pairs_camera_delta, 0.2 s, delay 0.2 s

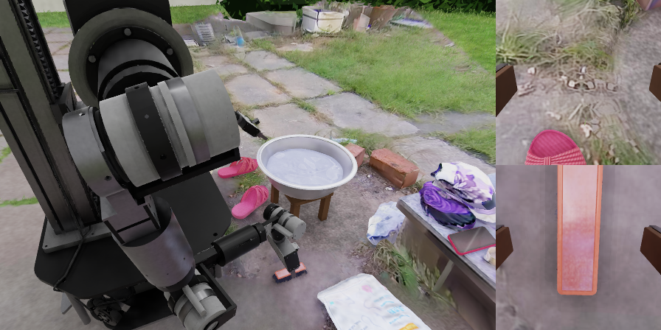R 140 357 1049, 24 74 63, 40 51 -76, 74. L 73 -158 1535, 69 38 62, 39 53 -75, 74. Base. Camera 950, 0 -83 -56

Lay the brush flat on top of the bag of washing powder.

R: position x=+5 y=+12 z=+9 rotation rx=+0.5 ry=+0.9 rz=+0.8 grip=-11
